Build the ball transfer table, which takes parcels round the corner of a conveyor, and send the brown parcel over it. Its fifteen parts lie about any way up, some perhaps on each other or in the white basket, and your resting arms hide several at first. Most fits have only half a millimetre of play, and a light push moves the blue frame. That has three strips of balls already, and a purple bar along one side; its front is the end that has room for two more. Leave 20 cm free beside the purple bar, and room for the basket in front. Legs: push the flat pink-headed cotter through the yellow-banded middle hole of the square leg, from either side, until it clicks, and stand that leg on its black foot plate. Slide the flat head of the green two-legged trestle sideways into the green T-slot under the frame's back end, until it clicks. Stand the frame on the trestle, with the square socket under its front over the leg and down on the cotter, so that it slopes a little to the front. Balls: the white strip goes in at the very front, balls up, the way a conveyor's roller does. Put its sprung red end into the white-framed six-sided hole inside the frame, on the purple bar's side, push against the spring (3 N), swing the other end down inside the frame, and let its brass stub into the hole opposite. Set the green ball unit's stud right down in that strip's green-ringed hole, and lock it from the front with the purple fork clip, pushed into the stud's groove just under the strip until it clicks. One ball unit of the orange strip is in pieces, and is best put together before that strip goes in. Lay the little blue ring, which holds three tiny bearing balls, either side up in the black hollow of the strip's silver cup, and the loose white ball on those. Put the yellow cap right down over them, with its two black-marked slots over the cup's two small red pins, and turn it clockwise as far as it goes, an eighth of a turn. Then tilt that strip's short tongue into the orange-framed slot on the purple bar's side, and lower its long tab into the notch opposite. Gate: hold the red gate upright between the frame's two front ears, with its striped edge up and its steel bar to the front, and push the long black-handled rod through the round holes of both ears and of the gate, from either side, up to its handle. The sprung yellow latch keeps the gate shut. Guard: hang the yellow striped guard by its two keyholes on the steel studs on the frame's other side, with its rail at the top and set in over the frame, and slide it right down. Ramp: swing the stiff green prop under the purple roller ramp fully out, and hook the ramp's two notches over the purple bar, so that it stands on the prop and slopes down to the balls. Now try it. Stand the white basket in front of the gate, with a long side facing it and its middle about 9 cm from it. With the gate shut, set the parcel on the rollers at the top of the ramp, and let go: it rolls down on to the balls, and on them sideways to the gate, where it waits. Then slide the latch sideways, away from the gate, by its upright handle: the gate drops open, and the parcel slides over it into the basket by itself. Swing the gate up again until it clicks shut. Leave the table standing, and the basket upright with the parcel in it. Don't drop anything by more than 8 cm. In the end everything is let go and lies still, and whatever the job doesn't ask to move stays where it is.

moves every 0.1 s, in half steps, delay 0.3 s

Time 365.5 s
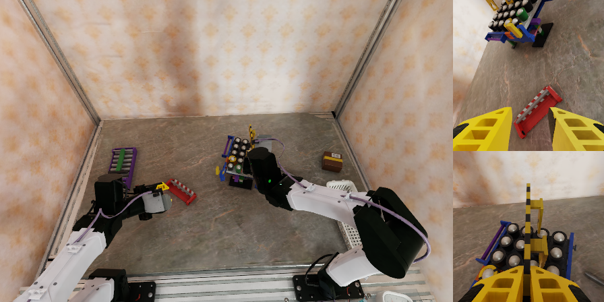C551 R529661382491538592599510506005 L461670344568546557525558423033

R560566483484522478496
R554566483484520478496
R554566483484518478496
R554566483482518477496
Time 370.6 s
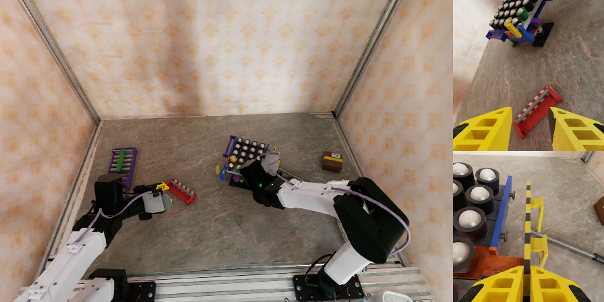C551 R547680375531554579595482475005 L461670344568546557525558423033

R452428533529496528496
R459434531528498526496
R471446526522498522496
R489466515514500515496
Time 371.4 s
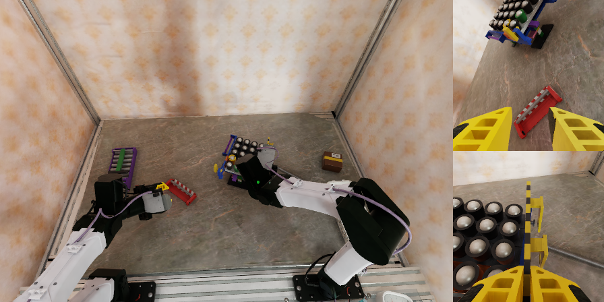C551 R540672379524547585597495475005 L461670344568546557525558423033

R506512495
R506512495
R504512495
R504512495
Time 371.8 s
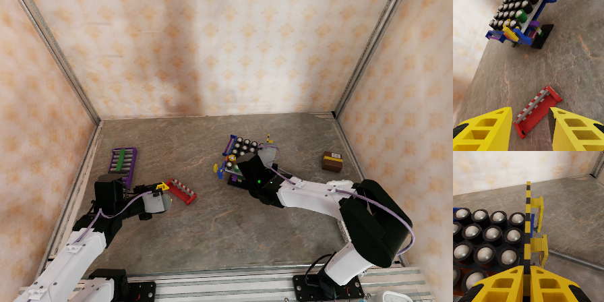C551 R539670379523545586597499475005 L461670344568546557525558423033

R503510497
R503506497
hold
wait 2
R498498499499506497496
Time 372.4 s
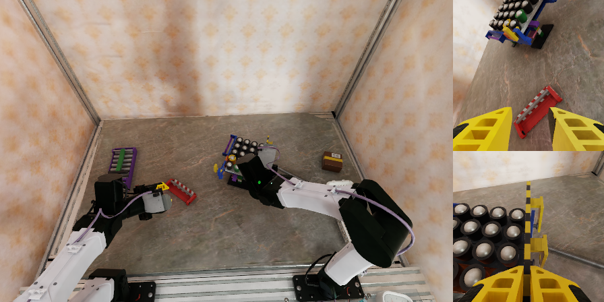C551 R540671379522546586597498476005 L461670344568546557525558423033

R494492498500510500496
R493492496498514499496
R492490498498518499496
R490494497497520497496
R494504494495520494496
R498512493494516492496
R502512494496512492496
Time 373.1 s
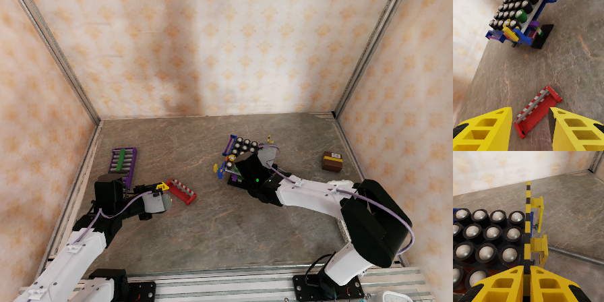C551 R539669378524547585596501472005 L461670344568546557525558423033

R505508497497508491496
R502506501499506491496
R499504502499506491496
R499504502499506491496
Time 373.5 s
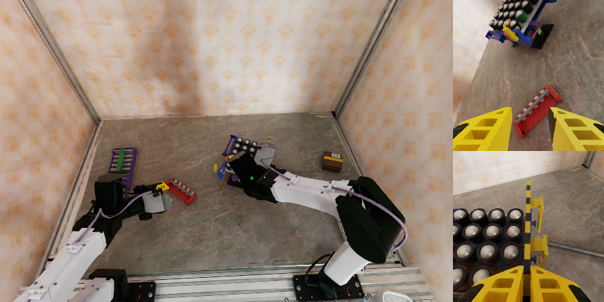C551 R538669377528549583594502467005 L461670344568546557525558423033

R499502502499504491496
R500502500500502494496
hold
hold
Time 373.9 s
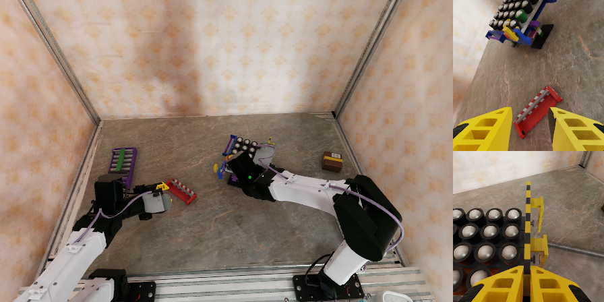C551 R538670378531548582594499465005 L461670344568546557525558423033

hold
hold
hold
R493500502
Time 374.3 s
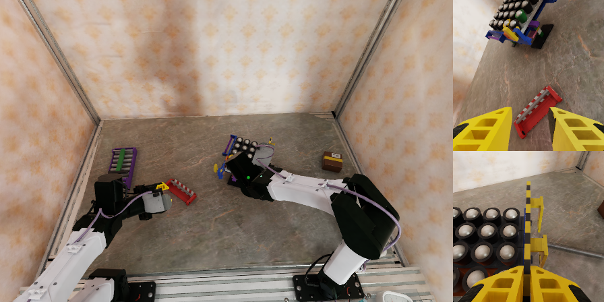C551 R539670378533548582593497464005 L461670344568546557525558423033

R487500502499498502496
R489500503
R496502501
hold
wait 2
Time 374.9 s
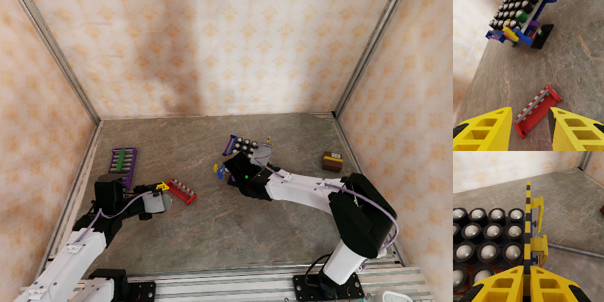C551 R537670378532547582593498465005 L461670344568546557525558423033

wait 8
R498504499
R496504501
R496504501
R496502501
R496500501
R496498501
R496498501
R496498501
